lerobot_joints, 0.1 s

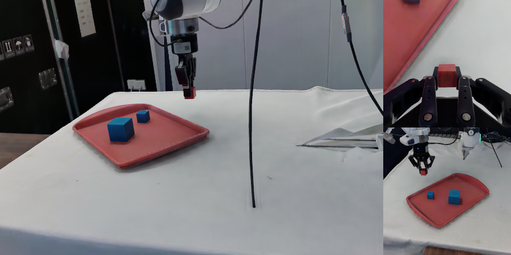R joints 6 31 -29 -114 24 139 -39, 562 -231 75, 1 1 -100, 1 -100 -1, 29. Camera 245 758 382, 29 -88 -38, -96 -27 -10
{"j1.pos": 5.6, "j2.pos": 31.3, "j3.pos": -29.0, "j4.pos": -113.9, "j5.pos": 23.7, "j6.pos": 139.3, "j7.pos": -39.5, "grip.pos": 33}

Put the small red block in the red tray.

{"j1.pos": 10.7, "j2.pos": 31.4, "j3.pos": -28.6, "j4.pos": -113.5, "j5.pos": 22.8, "j6.pos": 139.3, "j7.pos": -33.1, "grip.pos": 0}
